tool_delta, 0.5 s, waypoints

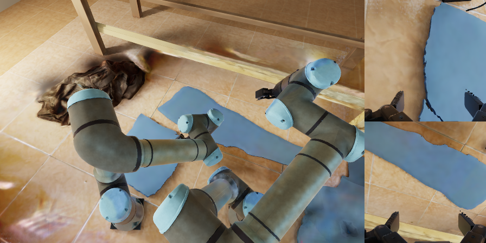R 344 624 518, 0 88 48, -100 -2 2, 88. L -9 969 434, -47 87 -16, -83 -38 40, 88. Camera 1043, -1 84 55, 100 1 0

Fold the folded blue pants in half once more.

L490496546499499503453
